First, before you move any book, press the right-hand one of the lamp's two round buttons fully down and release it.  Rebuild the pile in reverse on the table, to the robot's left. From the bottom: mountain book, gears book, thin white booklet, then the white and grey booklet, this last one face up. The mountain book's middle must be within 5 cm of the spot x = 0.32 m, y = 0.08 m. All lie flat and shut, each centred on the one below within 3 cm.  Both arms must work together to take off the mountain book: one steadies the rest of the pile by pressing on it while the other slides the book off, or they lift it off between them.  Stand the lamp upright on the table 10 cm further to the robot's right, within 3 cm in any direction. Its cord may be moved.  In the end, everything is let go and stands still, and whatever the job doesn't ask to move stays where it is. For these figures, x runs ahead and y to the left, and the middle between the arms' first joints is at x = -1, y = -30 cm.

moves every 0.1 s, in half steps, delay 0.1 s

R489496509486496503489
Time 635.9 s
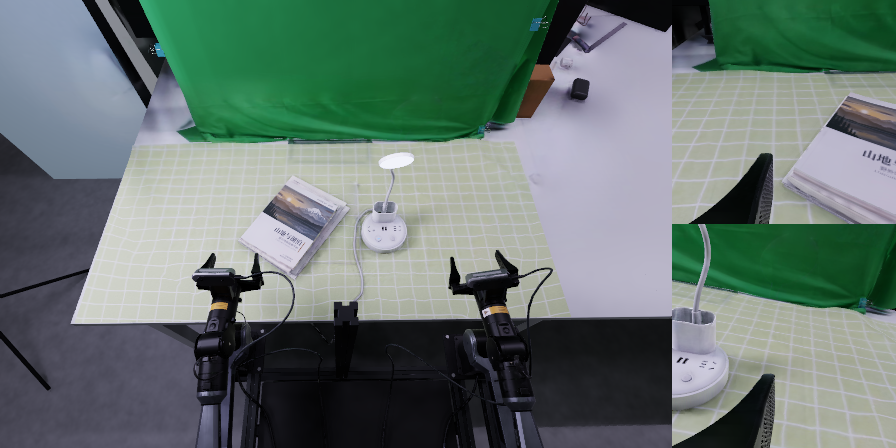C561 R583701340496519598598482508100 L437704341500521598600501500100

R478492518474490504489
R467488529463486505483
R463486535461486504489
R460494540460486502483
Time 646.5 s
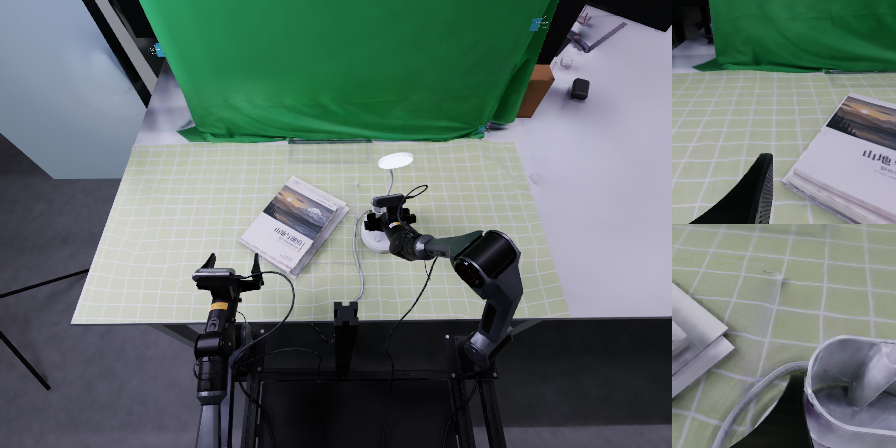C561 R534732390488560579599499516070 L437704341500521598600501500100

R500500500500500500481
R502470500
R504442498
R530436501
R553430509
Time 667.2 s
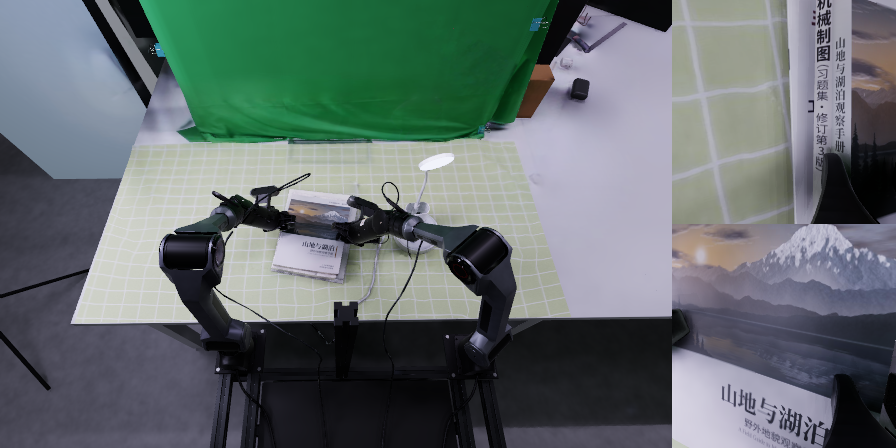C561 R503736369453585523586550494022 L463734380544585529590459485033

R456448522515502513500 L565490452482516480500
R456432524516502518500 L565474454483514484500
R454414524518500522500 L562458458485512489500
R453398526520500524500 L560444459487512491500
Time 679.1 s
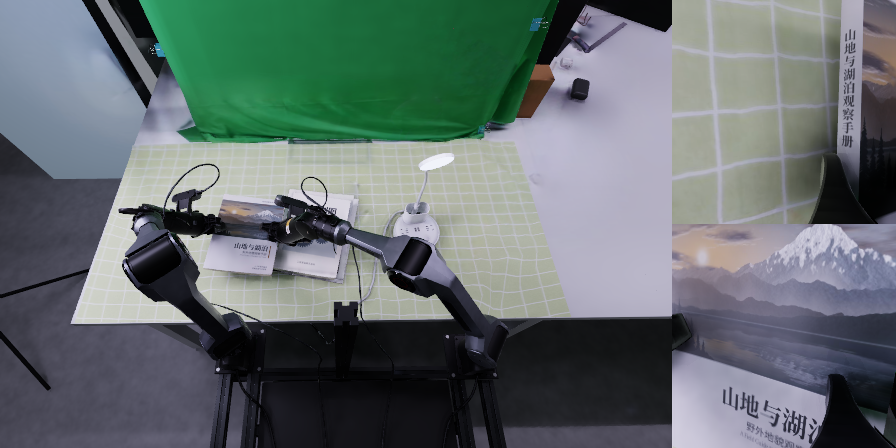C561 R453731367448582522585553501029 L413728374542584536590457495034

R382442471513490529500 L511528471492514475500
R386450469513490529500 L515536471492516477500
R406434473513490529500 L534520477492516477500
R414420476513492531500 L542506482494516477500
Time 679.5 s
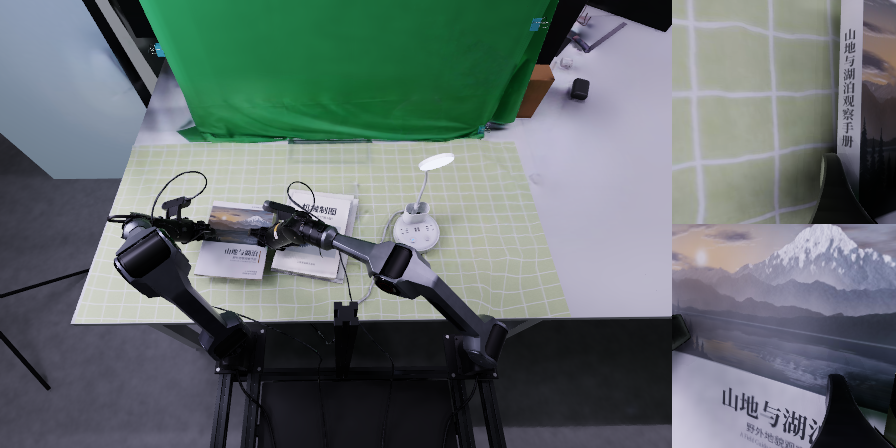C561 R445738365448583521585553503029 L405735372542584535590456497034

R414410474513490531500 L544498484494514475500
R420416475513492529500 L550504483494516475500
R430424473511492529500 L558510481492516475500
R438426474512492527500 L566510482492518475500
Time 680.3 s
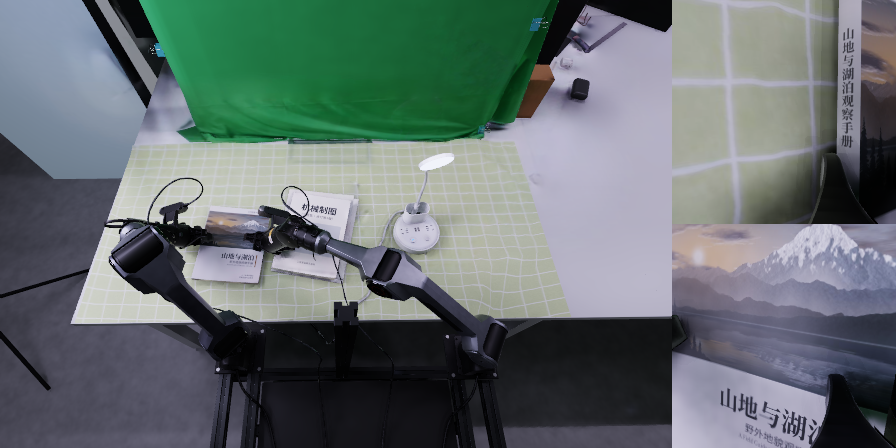C561 R443742365449583520585552503029 L403739371542584535590456496034

R440432476512492527500 L566508484492514477500
R442436475512492527500 L568508482492514475500
R442436475512492525500 L568504482492514475500
R442436475510494525500 L570500482492514475500
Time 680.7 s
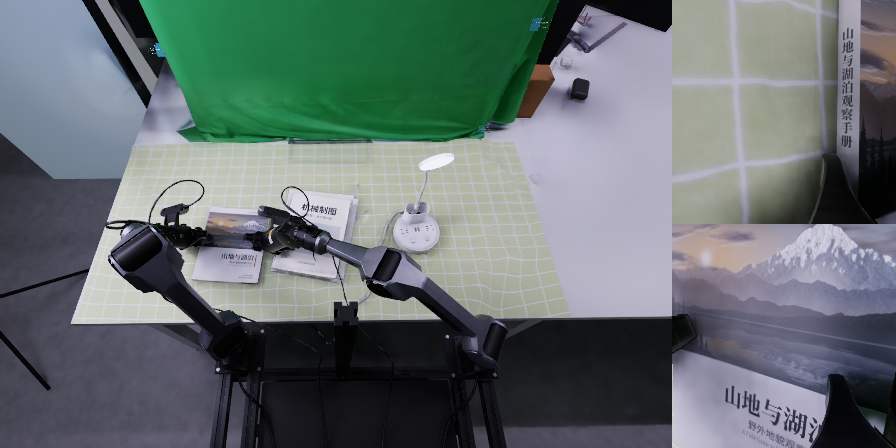C561 R442742365448583520585553504029 L402741371542584534590457496034

R442436475510494525500 L570496482492514475500
R442436475510494525500 L570494482492514475500
R442436475510494525500 L570494482492514475500
R442436475510494525500 L570494482492514475500
R442436475510494525500 L570494482492514475500
R442436475510494525500 L570494482492514475500
R444436475510494525500 L570494482492514475500
R459454482506494517500 L547494488495510484500
R473470489505494511500 L525492494497504492500
R488486497504494502500 L504492500500500498500
R502502504500494496500 L487492505502496504500
R510494503 L479486506
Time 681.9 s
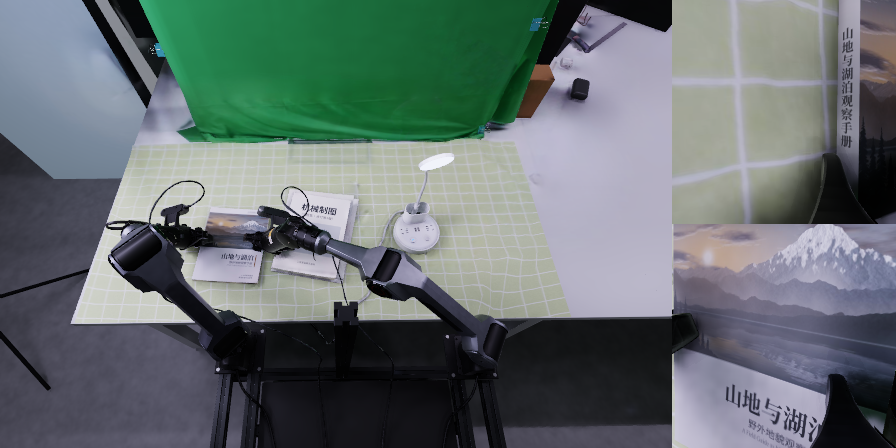C561 R442742365448583520585552505029 L402741371542584535590457496034

R518486498 L473478506
R524448496 L473446506
R526410496 L478418500
R542416500500500502500 L520430502498504500500
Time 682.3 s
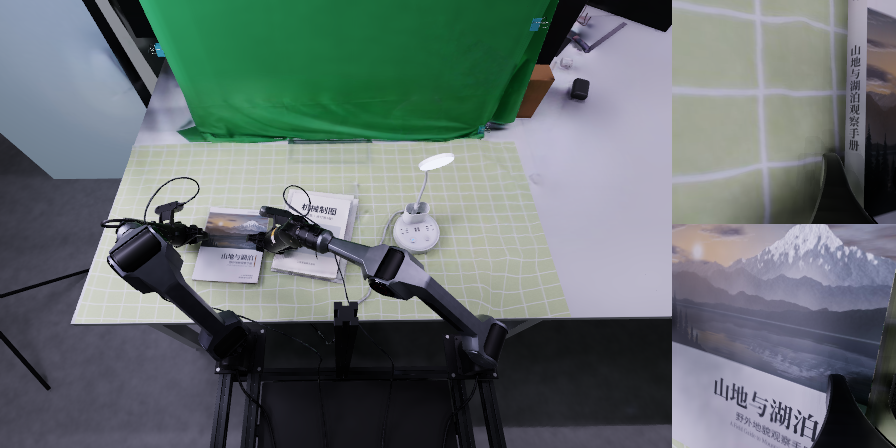C561 R445741365450584519586550506028 L398737372540584536591458497034

R562436500502502502500 L558458505498506500500
R576468501 L584484508498508500500
R554482503 L570494504498506500500
R552482505502502504500 L568496508500504500500
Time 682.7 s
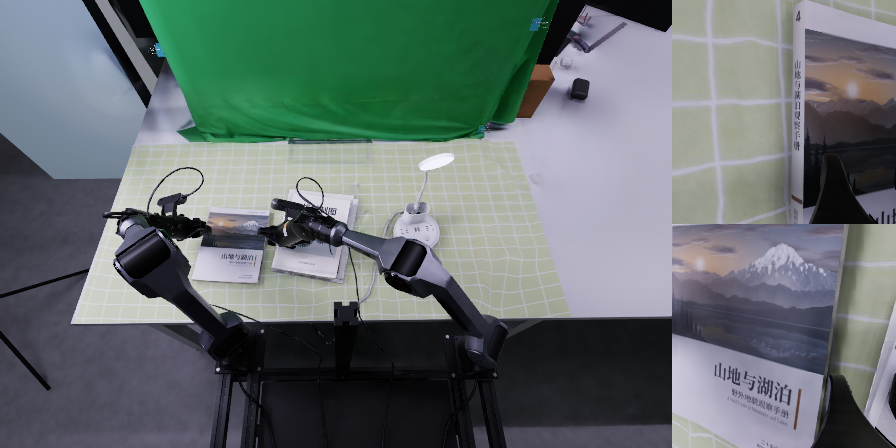C561 R457734365452585520587549504028 L407731373541585534591459494034

R556478503502504504500 L573494513
R570476504502504504500 L587494516500504500500
R548476504501502506500 L565494512
R550476507501502506500 L565494512
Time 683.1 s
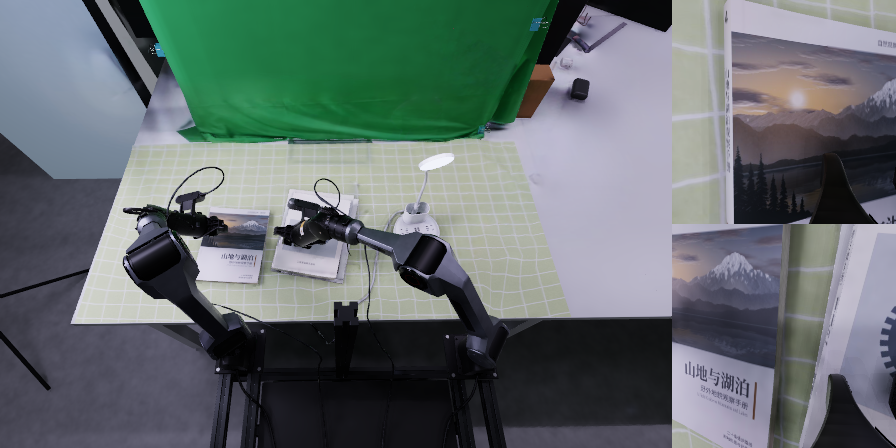C561 R468734366452586521588548502028 L418731375541585533591459492034

R558478505 L573494513500502500500
R572480505502504504500 L589494514500504500500
R550480505 L565494510
R550480505 L565494510500502500505
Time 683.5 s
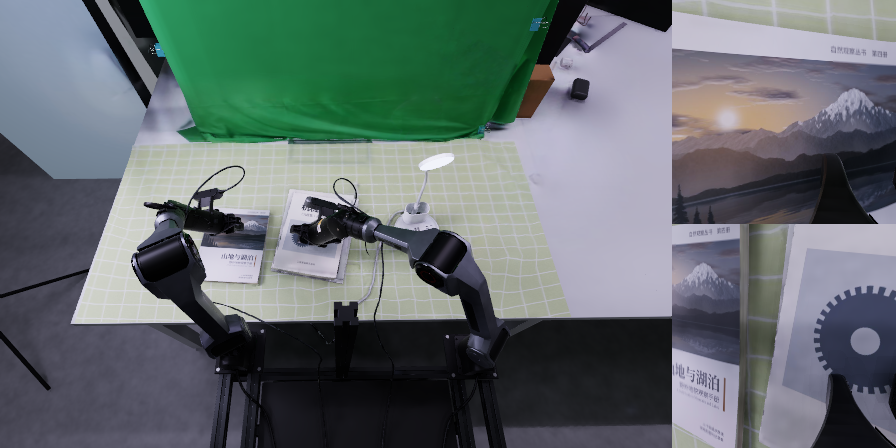C561 R479733366453586521588548500028 L429731377541585532591460490034

R558480505504502504500 L573496511502502500505
R572480507502504502500 L589496512500504500500
R550480507 L566494508
R552482505 L566494508
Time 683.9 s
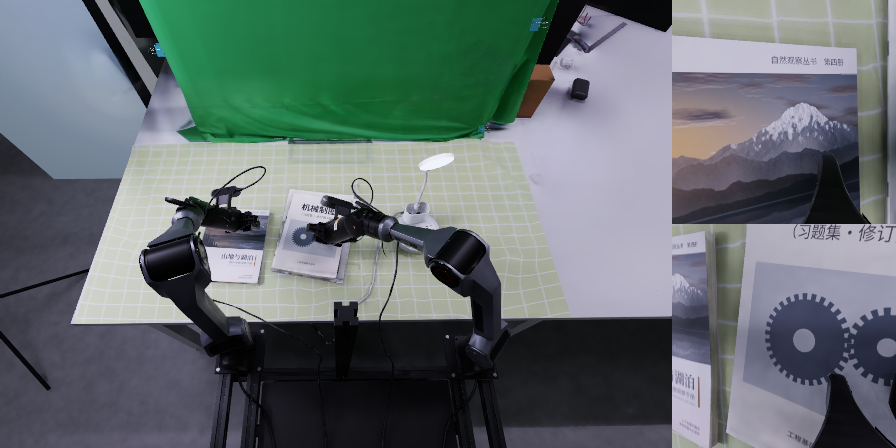C561 R489733367454586522588548498028 L441731378541585531591460488037

R556484503504502504500 L571494511502502500500
R562484504 L577494511
R552484507504504504500 L565494510
R534496505 L550506507500502500500
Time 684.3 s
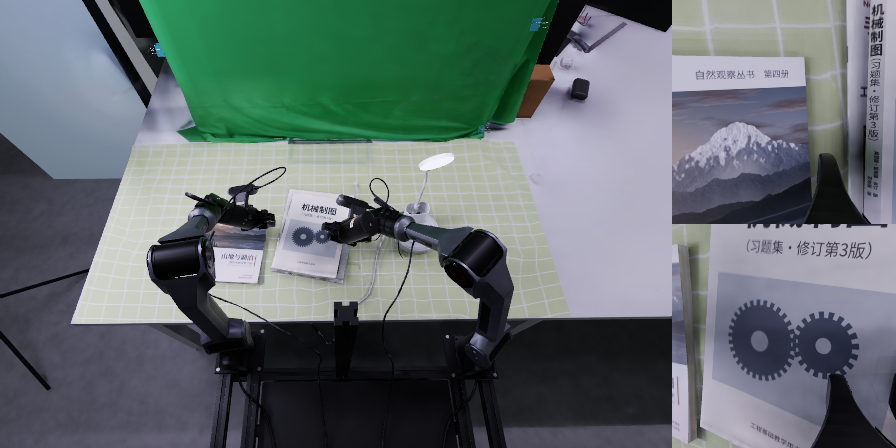C561 R499733368454586523588548497028 L451731380542586531591461487037

R520506504 L536514503
R512512501 L530520503
R508510501 L526524500
R506510503 L522520500
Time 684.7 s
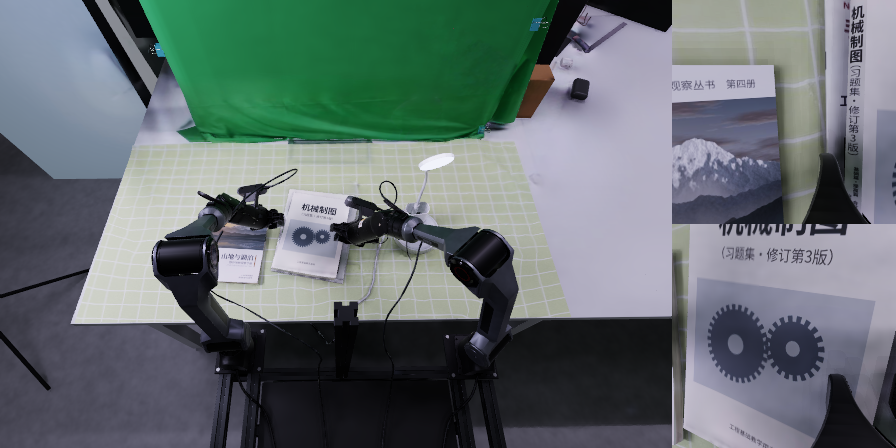C561 R503735368453585524587549497028 L456733380542585531591461487037

R506510503 L518518500
R506512503 L518516500
R506514501 L518516500
R506514501 L518516500
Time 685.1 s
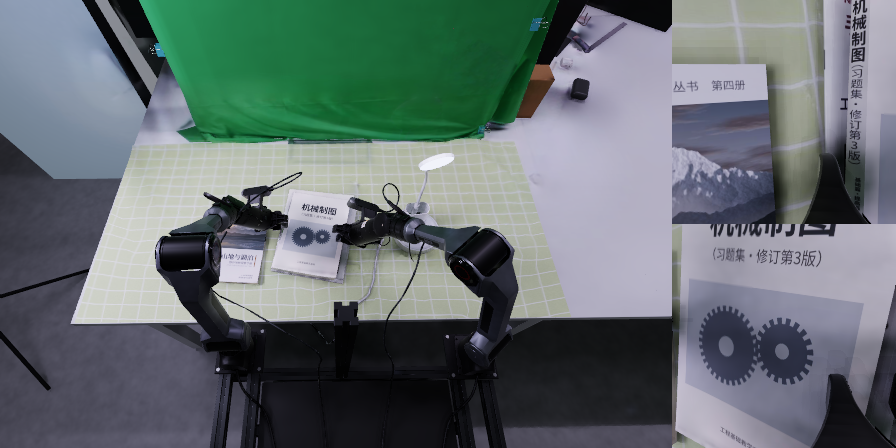C561 R504737368452585525587550497028 L458735381541585531591461487037

R504510500 L514512497
R502506500 L510508497
L508504497
L508504497
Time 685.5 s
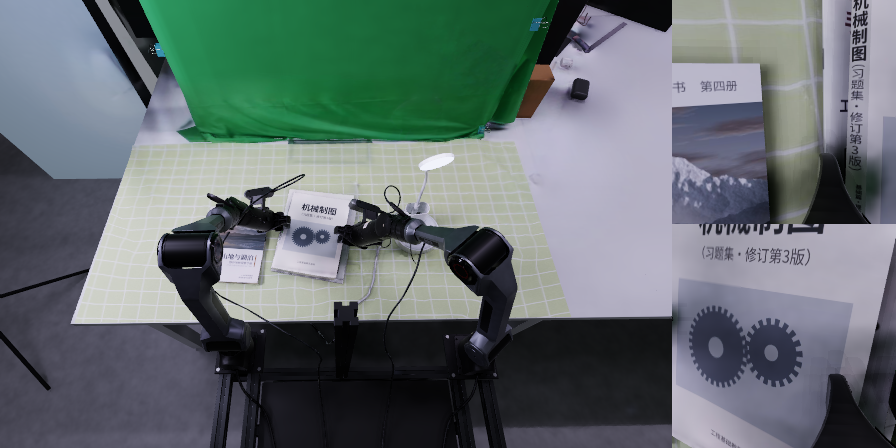C561 R505738368452584525587550498028 L459736381541585531591461487037

L508502497
L506502497
L506502497
L506502497
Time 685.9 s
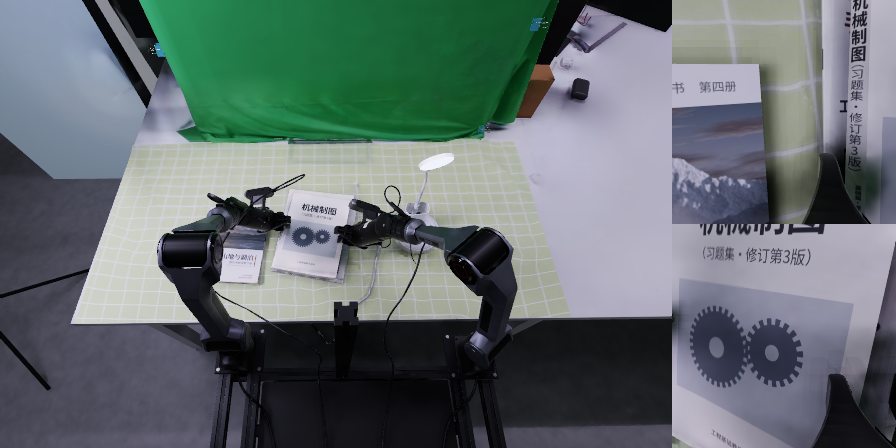C561 R505738368452584524587550497028 L459736381541585531591461487037

L506502497
L506504497
L506504497
L506502497
L506502497
L506502497
L504502498
L504502498
L504502498
L504502498
L504502498
L504502498
hold
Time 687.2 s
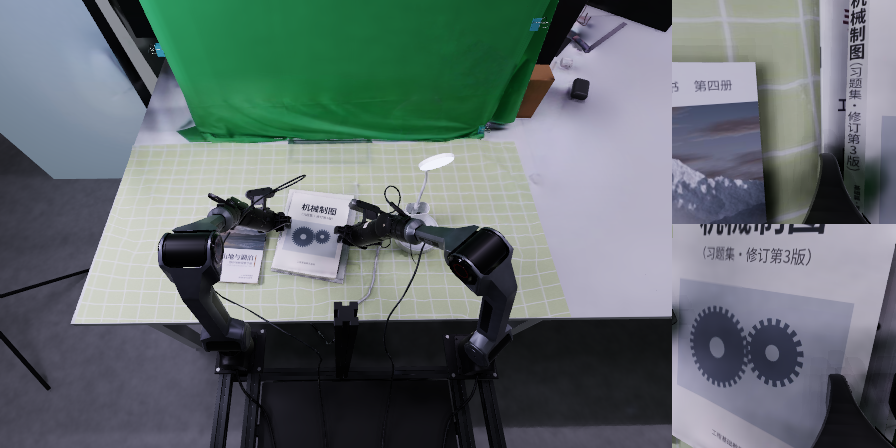C561 R505738368452584524586550497028 L459737381542586531591461487037

hold
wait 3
R494510501498504498500 L508508503500504500500
R490522501496506498500 L516516505498508500500
R488526497494504497500 L518520500496506502500
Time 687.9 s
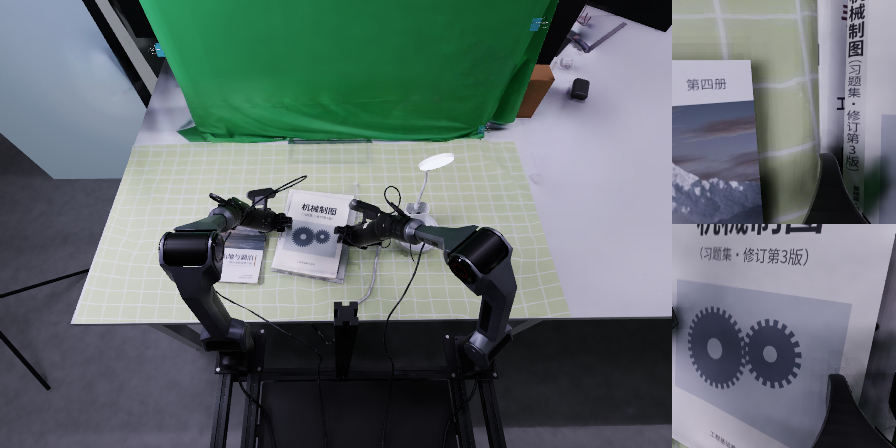C561 R505740368453585524587549494028 L461739380542586529591460485037

R486520495496500496500 L514516497496504502500
R478512498500498498500 L521510490494504497500
R470506501502500500500 L530510481492506495500
R463498505504498502500 L543508468487510491500
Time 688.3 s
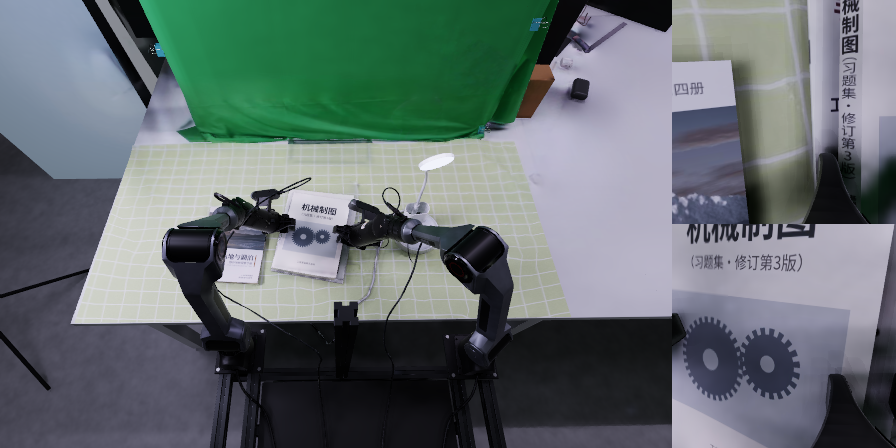C561 R503740369453585525586550492028 L463739380543586528590460484037

R461488504506498505500 L550508456483512488500
R461478506507498507500 L563506444477516484500
R461470508511500509500 L577504431474522479500
R461458514513500511500 L576492441480520478500
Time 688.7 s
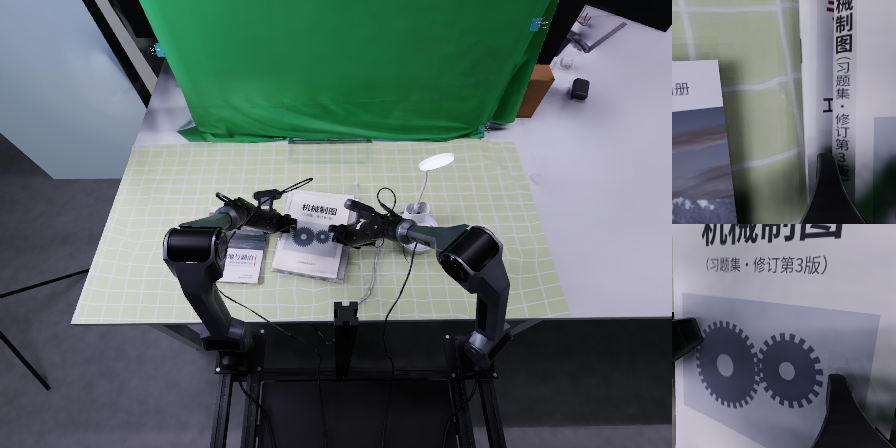C561 R501740370453584526586551492028 L463739380543586528590460484039

R458446520517500514500 L575480453484518478500
R458432522519500516500 L572468454486518481500
R458416522518500518500 L572454456486516483500
R458402524520500520500 L570442458485514487500
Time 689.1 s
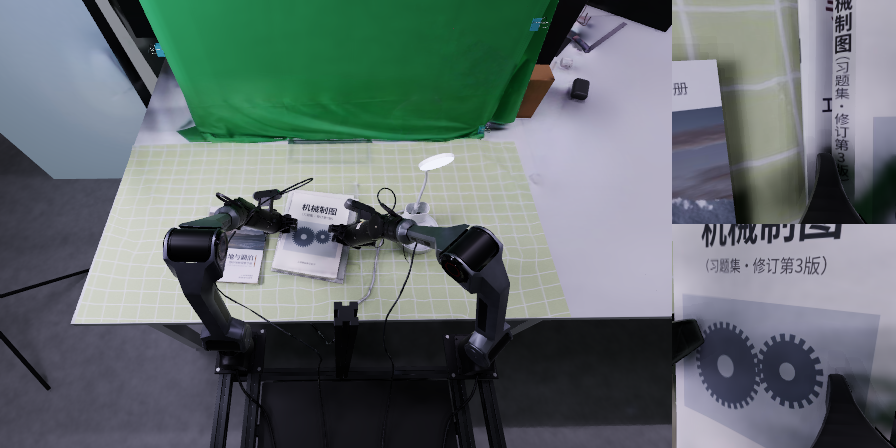C561 R501740370453584526586551492029 L464739380543586527590460485039

R454386524522500524495 L566432462489514489500
R448374521524500526495 L561428466491514491500
R446370521524498526500 L557428467491514491500
R446386517522498524506 L559446465489514489500
